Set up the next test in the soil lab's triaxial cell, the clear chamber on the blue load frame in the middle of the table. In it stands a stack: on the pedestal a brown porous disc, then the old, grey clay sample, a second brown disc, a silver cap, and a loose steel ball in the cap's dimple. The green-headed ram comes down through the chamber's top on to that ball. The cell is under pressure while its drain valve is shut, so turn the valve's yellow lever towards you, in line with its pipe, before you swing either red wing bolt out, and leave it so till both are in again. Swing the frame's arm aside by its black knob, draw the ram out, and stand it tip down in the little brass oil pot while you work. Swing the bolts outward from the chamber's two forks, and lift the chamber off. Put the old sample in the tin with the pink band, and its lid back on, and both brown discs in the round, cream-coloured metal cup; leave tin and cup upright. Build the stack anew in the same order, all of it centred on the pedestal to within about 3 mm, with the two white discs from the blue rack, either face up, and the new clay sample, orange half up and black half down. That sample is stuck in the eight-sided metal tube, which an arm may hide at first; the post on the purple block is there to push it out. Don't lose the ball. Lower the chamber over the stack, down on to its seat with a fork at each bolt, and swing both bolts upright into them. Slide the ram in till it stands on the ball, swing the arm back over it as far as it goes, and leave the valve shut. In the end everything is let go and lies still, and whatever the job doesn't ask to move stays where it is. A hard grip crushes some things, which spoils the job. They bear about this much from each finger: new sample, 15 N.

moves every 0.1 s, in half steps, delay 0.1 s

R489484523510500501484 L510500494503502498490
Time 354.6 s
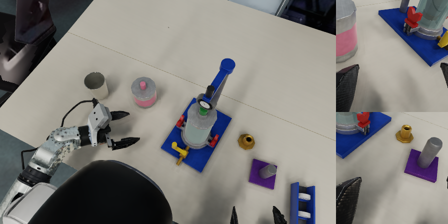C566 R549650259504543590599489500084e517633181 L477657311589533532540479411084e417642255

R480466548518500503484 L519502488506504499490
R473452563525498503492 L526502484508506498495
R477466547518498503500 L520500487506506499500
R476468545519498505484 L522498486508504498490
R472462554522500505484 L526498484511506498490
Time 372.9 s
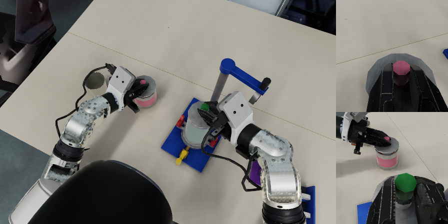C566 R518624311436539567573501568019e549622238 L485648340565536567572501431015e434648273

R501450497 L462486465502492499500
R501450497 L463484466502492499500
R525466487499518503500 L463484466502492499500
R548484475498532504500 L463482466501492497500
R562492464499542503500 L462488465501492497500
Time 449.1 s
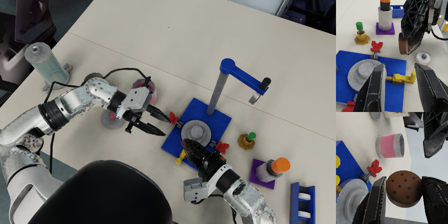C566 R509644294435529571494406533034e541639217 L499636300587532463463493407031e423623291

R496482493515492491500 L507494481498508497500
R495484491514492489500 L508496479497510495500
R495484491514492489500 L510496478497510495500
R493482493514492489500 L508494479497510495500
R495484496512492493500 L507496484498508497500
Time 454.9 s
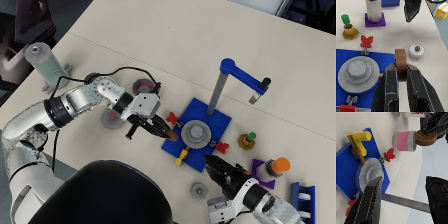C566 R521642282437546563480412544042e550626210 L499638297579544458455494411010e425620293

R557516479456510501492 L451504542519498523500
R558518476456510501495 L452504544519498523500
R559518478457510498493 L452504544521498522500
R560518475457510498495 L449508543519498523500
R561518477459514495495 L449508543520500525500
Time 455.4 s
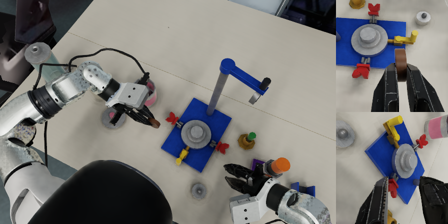C566 R533645277441565548481432571030e554618211 L489640305570563466456500410010e422613293

R564518475461518491500 L448506546520498525500
R564520475468522482500 L448506546520498525500
R565518476474526476500 L446506545520498525500
R566518478477528470500 L447506547522498524500
R565520476476526468500 L446506545520498525500
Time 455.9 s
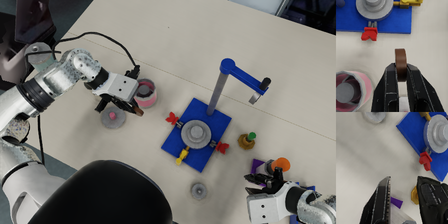C566 R545649272454581536486454588026e555612212 L479641314557579477455506411010e421609293

R566518478478526469500 L446506545520498525500
R567516475478528469500 L446504545520496525500
R567516475477528467500 L444506546522496524500
R569516474476528468500 L444504546522496524500
R570516476476528468500 L444504546520498525500
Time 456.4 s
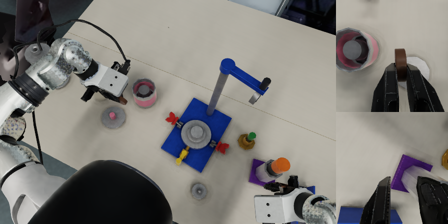C566 R557654267479594527495472596026e555608209 L468643322541591490453511413010e421606293

R573514474476528465500 L444504546520498525500
R574514471476528465500 L442504547520496525500e500484500
R574512471476528465500 L443506544520496525500e500482500
R570510473477526467500 L445506541519496523500
R561510477482522471500e503492512 L450510533515496521500
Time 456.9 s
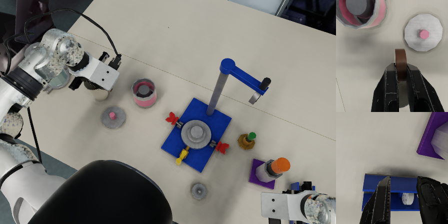C566 R570658261503599511508489599026e556607210 L458644331525597505450517415010e421604293

R554506481484520474500e503490512 L458504531513498518500
R541504482490514483500 L471500522509498511500
R536504490493512485500 L477498519507496507500
R533502489493510485500 L479500515507496507500
R535498492495512484500 L480500517507496507500
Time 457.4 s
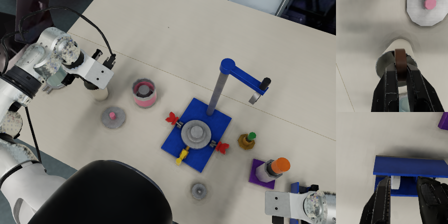C566 R576660258515599500516498599026e556606213 L452646336515598512449518416010e421603293

R533498492495510484500 L482498516507498507500
R533498492493510485500 L480498517507498507500
R533496492493510485500 L482500516507498507500
R531496493494510487500e501490509 L483500515506496506500
R525494494498508489500e501488506 L489498509504496502500e502488499
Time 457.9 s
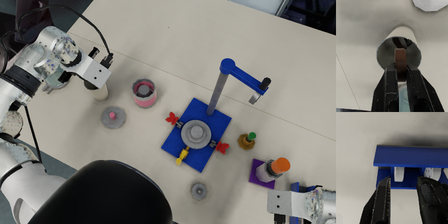C566 R580661257522597494521501598026e556607214 L448646339510598516448519417010e422603293

R517498494499506494500 L493498507e500488500
R514498496501504494500 L496504500
R513494499501502494500 L494506499
R514494501501502494500
R516494499501502494500
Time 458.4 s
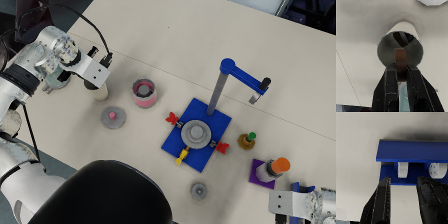C566 R581661256524597492523503597026e556606215 L448646339508598518448519417010e422602293

R513494502
R508494502
R506496501
R503498501
hold
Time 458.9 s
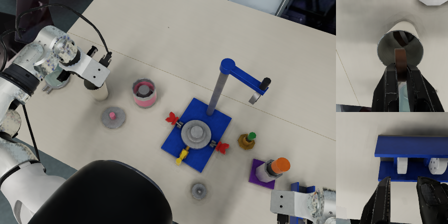C566 R582661256525596492524502597026e556606215 L447646340509598518448520417010e422602293

hold
R503510501 L500518500
R503520501 L499536503501500502500
R502520499 L500532500
R498524497499500503500 L502530503
R501526497 L502530503
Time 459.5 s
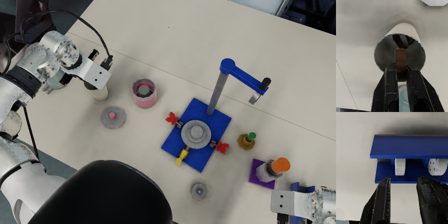C566 R583662256526596493524501597026e556607215 L448650340509598518449520416010e422603293

R499526498 L500532504
R498520497 L499522503
R498518497 L500518504
R498518497 L500518504
R498520497 L500522504
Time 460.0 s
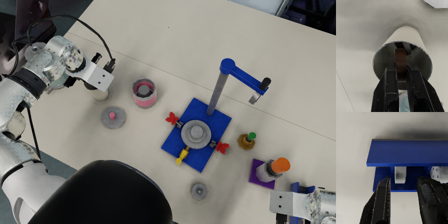C566 R584666256526596493524500597026e556608216 L448655341509598518449521416010e423605294

R497518495 L500520504
R495520496 L500520504
R496516498 L499516503
R496512498 L498510501
R497508495 L498506501
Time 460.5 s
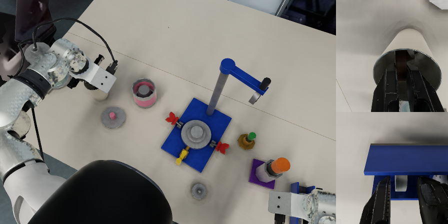C566 R584668256526596493524500597026e556610216 L449658342509598518449521416010e424607295

R496506498 L497506499
R496506498 L499504498
R495506496
R496506498
R496504498
